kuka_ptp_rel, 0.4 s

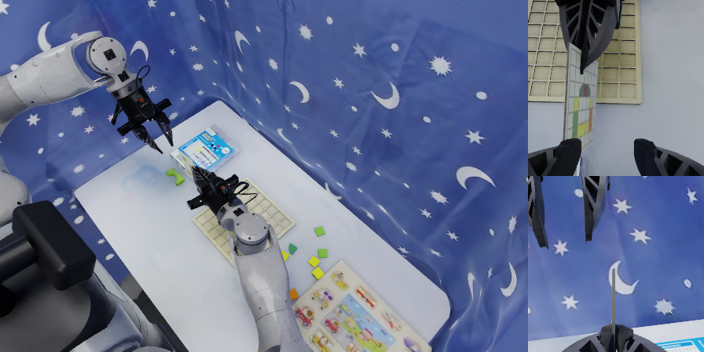R joints -51 -61 20 -94 49 -1 22, 370 179 176, 14 99 -5, 98 -15 -10, 2. L joints 17 -7 -21 -99 -32 12 -85, 353 271 230, -4 -56 -82, -100 7 0, 30. Camera 126 -304 984, 38 36 -85, 68 -73 0

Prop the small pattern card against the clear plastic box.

R: PTP_REL {A1 0.68, A2 -0.35, A3 -0.68, A4 -0.20, A5 -1.54, A6 -0.29, A7 0.37}
R: GRIP(0.0)
L: PTP_REL {A1 0.00, A2 0.04, A3 0.01, A4 0.01, A5 0.00, A6 0.05, A7 0.02}
L: GRIP(30.0)
